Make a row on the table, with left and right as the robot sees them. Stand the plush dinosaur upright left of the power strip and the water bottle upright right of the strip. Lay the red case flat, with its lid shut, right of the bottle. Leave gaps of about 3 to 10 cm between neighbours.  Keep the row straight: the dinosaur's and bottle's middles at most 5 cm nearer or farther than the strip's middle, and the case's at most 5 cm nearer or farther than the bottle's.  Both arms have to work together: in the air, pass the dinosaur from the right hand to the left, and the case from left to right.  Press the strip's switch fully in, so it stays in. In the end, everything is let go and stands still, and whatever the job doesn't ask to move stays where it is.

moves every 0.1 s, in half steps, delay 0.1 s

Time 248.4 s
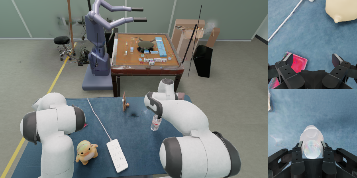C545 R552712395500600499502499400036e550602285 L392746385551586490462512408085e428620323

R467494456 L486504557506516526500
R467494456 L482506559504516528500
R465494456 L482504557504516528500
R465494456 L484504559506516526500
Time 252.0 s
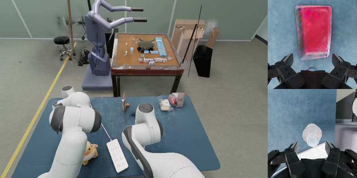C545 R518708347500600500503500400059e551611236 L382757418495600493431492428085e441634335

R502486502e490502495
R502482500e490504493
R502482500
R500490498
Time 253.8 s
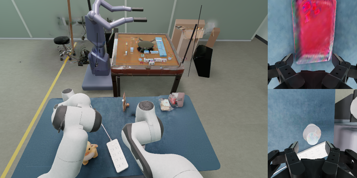C545 R518704347500600500502500400059e550612234 L380765418495600493434491425085e439639339

L490510493504502496500
L494510496506502496500
L498512496509500493500
L500512498510500493500
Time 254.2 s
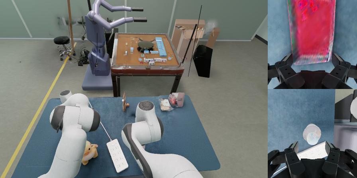C545 R518704347500600500502500400059e550612234 L379767417497600496434495425085e438639339

L500508500506502494500
hold
hold
hold
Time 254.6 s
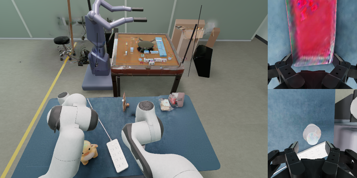C545 R518704347500600500502500400059e550612234 L379768417501600500434501425085e435638339

hold
hold
L500500498500500502460
L498500498500500502460
L500500498500500502460
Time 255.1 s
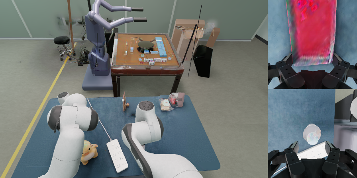C545 R518704347500600500502500400059e550612234 L379768417501600500433500425083e435638339

L498500500500498500460
L508472497498496498460
L520444493498494498490
L526432494498494496490
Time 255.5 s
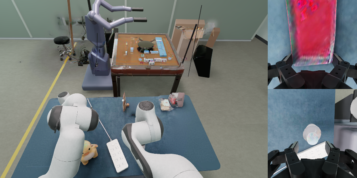C545 R518704347500600500502500400059e550612234 L380765417501600499435500424083e436637338

L539446487496490494490
L547464481493488491490
L555464484492488493490
L559458486495486492490
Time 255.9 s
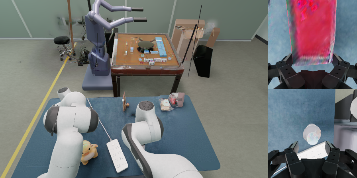C545 R518704347500600500502500400059e550612234 L389755414506600496440501420083e438629332

L555460482495486492490
L549466481495488492490
L551468485495488492490e492470469
L553470485495486492490e490472469
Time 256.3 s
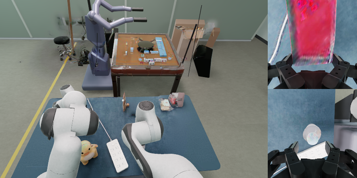C545 R518704347500600500502500400059e550612235 L400747412513599493449501414083e440623325

R499498518491514507500 L553474483497486492490
R498496534485528515500 L553478483497488492490
R499494548481532519500 L555484484497488492490
R497494544483530517500 L555486488497488490490
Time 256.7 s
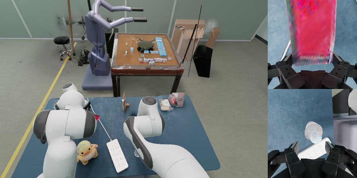C545 R518704350495600495492495400059e549609240 L410743409519598492456501410083e439619320

R494492536483530515500 L555488486499488490490
R496492538483530517500 L555490484497488490490
R497496542481530517500 L559494486499486490490
R493500542483530517500 L557496488499486490490
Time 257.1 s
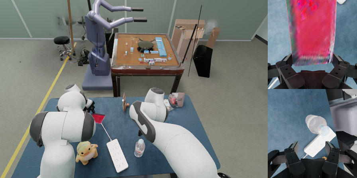C545 R518703360479596484468478408059e547604257 L423740405527596491465501406083e439616316

R489502539483530517500 L557500486499488490490
R490502537483532517500 L557500486499488490490
R494504538483532517500 L557498488501488490490
R492506538483530517500 L557498488501488492490
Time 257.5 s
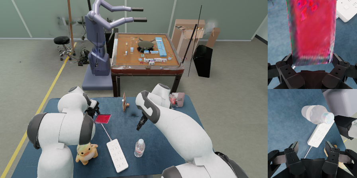C545 R517704368463591479452462421059e548602270 L435740403535593492474502403083e440614313

R488508535483530517500 L557498486499486490490
R488510537483530517500 L559500488499486490490
R488512537485532517486 L557500488501488490490
R488514535483532517486 L557498488501488492490e491490483
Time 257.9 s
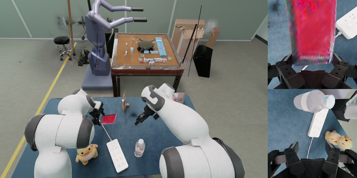C545 R515706376448582478441446440058e549602281 L447740400542591495483502401083e440612310

R488516535483530517489 L557498486499486490490
R486518537483530517500 L555498488499486490490
R485518539483532517500 L553500487499488490490
R486516537485532515500 L559498488501488492490
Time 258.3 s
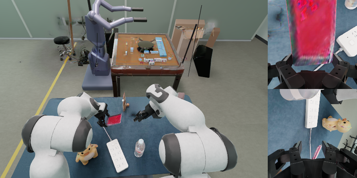C545 R512710383433572481437432463046e550603291 L459740397549587497492501400083e439611307

R488514533487528515500 L555496488501488492490
R488512527489524513500 L543498489501490492490
R492512524489520509500 L531498492498492494490
R495506514494510504500 L516498497500494496490
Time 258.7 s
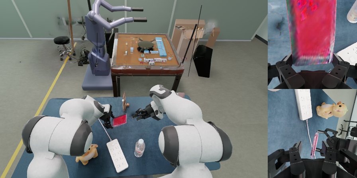C545 R510713390424564489439423482046e551605298 L469740394554584500499501400083e440610305

R495502512496508504500 L516498497
R495502512496510506500 L518498495500496496490
R495506512496510506500 L520498495500496496490
R497508510496510504500 L516498497500494498490
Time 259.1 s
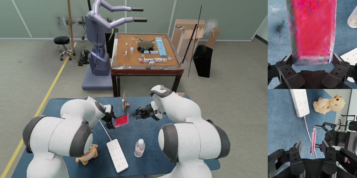C545 R509714392421561491440420489046e552605300 L473740393556583501502500400083e441610304

R495504512496510504500 L512498497
R495502510496508504500 L514498497500496498490
R497506508496508504500 L516498497500496496490
R497504508498506504500 L510500499
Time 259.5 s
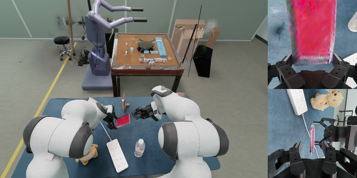C545 R508715394419558494442419496046e552606302 L476740393557582502505500400083e441610304

hold
hold
hold
hold
hold
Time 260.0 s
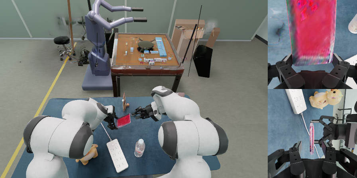C545 R508715395418557495443418497046e552606303 L477740393557582503505500400083e441610304

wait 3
R482512497
R464524498
R468524498
R476520502
